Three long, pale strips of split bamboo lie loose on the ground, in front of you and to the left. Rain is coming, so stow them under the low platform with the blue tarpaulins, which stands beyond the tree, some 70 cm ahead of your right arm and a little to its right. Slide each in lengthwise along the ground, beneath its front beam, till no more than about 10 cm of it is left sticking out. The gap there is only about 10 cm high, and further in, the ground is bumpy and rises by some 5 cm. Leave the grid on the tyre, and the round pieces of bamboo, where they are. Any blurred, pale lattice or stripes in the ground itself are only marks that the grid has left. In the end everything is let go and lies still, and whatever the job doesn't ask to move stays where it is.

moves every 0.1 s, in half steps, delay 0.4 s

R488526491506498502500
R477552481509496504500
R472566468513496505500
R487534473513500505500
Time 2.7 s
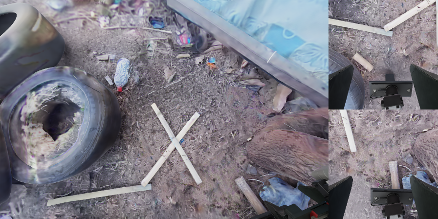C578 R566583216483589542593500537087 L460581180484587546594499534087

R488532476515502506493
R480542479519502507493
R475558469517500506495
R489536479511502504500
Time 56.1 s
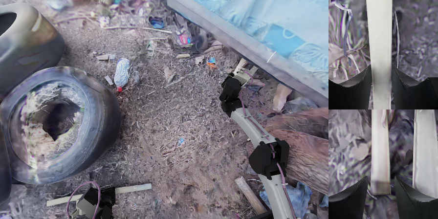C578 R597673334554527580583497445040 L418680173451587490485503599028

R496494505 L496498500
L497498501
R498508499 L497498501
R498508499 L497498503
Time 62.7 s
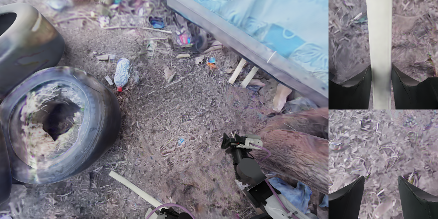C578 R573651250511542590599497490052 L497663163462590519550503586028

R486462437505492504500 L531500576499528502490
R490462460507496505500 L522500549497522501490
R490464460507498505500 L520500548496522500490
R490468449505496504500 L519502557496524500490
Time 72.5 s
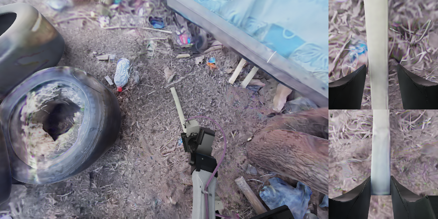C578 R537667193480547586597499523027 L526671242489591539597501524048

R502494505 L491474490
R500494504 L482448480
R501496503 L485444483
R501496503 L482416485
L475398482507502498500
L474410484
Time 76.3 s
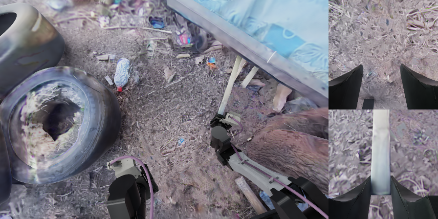C578 R570665281537531588592500462027 L472626208482592535590502543057

R502530584496486499490 L500480489506504502500
R500528577496486500490 L500480489506504502500
R500530577497486501490 L500486489
R501530582497484501490 L499498491
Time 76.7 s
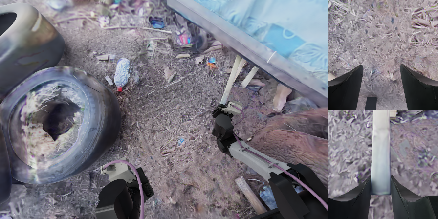C578 R574666294537530588592499461027 L470625207482592534590502543057

R497530574497484501490 L500508494
R501530575498484499490 L501508498
R501530582498484499490
R494532571498484499490
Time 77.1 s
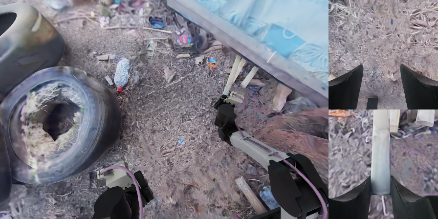C578 R578667306538529588592499460027 L469622206481591538591501542057

R499530570498484499490
R497530569497486501490
R495528569499484502490
R490526548499486502490
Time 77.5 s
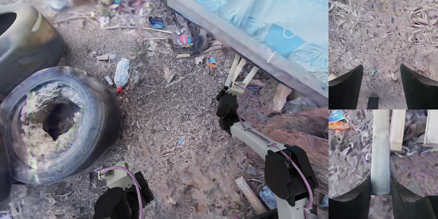C578 R582668318538527588592499461027 L469623205482591537591501541057

R488528538499484502490
R486526537497484501490
R486526537497484501490
R487526534497486501490
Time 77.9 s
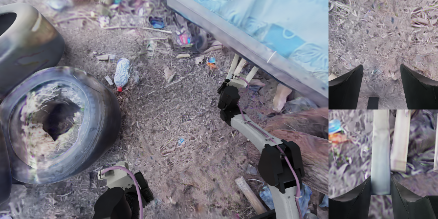C578 R586669328538526589592499461027 L469623205482591537591501541057

R487526529499486502490
R484526526499486502490
R482528523497486501490
R484526524497486501490
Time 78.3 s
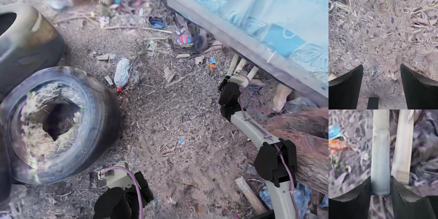C578 R587670333538526589592499461027 L469622205482591537591501541057

R485524522499486502490
R485524518499486502490
R483526511497486501490
R482524508497486501490
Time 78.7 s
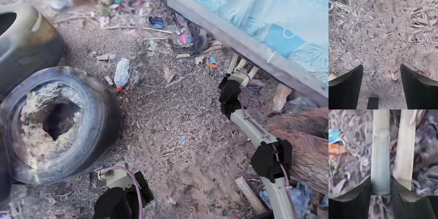C578 R588671336538526589592499461027 L469622205482591537591501541057

R480522507497486501490
R478524507497486501490
R478522507497486503490
R481522505497488503490
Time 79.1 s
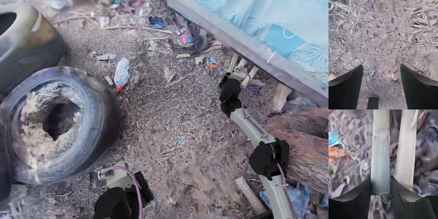C578 R589671337538525589592499461027 L469622205482591537591501541057

R486516503497492501490
R490506503
hold
R497496501
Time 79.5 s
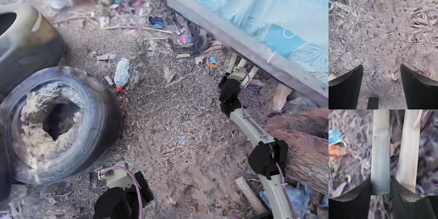C578 R588672338535526590593499464027 L469623205482591537591501541057

R500496500
hold
hold
R500498500500500500514
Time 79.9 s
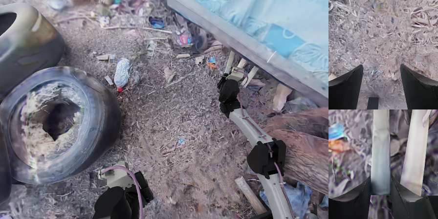C578 R586674338532527591594499467027 L469623205482591537591501541057

R500498500500500500514
R500498500500500500512
hold
hold
hold
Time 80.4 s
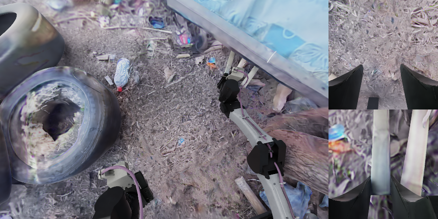C578 R586674338532527591594499467033 L469623205482591537591501541057

R484482481497498501500
R469466463496496500500
R459442446493494502500
R441408443498490506500
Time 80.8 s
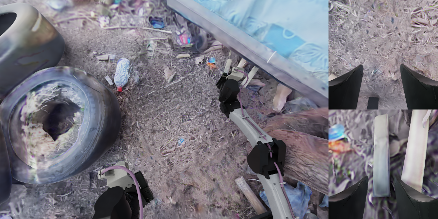C578 R586674338532527591594499467040 L469623205482591537591501541057

R426388435499486508500
R420380429498484510500
R421384422496482511500
R420392418494480510500
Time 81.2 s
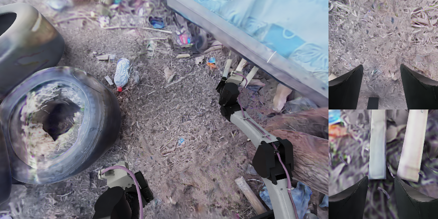C578 R585675331531533589595495469040 L469623205482591537591501541057

R420400413489480511500
R419406409489480511500
R442430439496486511500
R465454467501492509500
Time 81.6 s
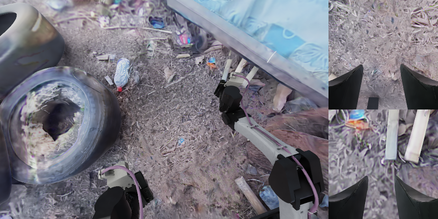C578 R574660319523537590597495477040 L469623205482591537591501541057

R487482484500498506500
R496500483
R497496486
R497496486
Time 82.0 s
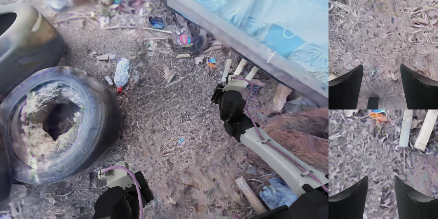C578 R564647308514542590599497486040 L469623205482591537591501541057

R495490490
R493484495
R492482499
R494488500
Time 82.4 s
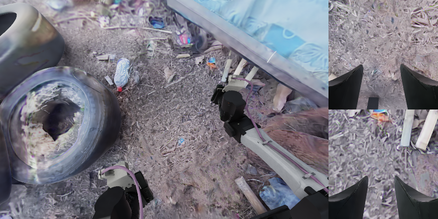C578 R564648307514543589599497486040 L469623205482591537591501541057

R496498499
R498504499
R500504500
R501504498
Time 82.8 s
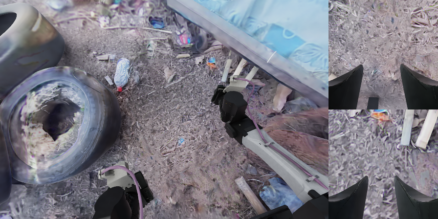C578 R563646307513543590599499486040 L469623205482591537591501541057

R501504498
hold
hold
hold
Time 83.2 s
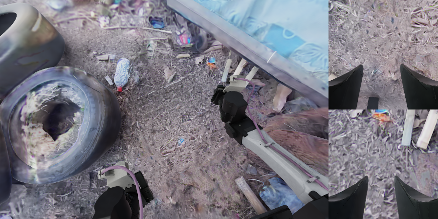C578 R563646307513542590599499486040 L469623205482591537591501541057

hold
hold
hold
hold
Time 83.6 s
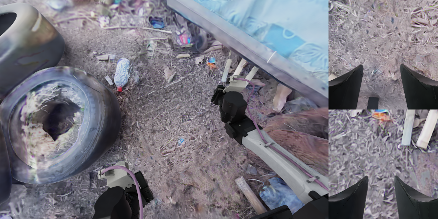C578 R563646306513543590599499486040 L469623205482591537591501541057

hold
hold
hold
hold
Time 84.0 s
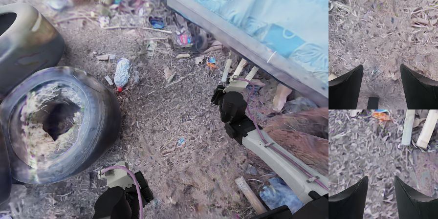C578 R563646306513543589599499486040 L469623205482591537591501541057

done
